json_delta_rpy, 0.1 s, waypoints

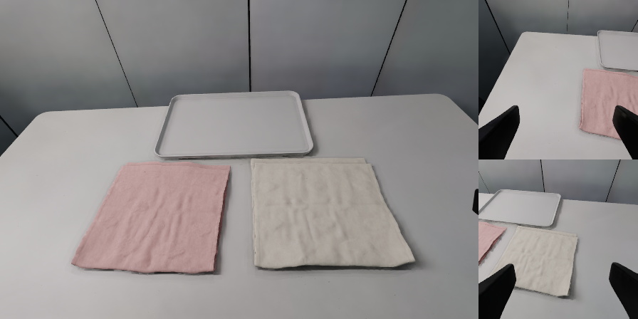R 124 -272 252, 85 16 -50, 18 -98 -1, 100. L 123 322 252, 84 10 -54, 12 -99 1, 100. Camera -1 -26 432, 70 3 -72, 0 -100 -5

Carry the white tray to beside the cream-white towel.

{"right": {"position": {"x": 40.1, "y": 0.3, "z": -7.3}, "rotation": {"roll": -0.3, "pitch": -1.6, "yaw": 0.2}, "grip": 0.99}, "left": {"position": {"x": 32.2, "y": -3.8, "z": -10.5}, "rotation": {"roll": 0.1, "pitch": -1.3, "yaw": 0.1}, "grip": 0.99}}
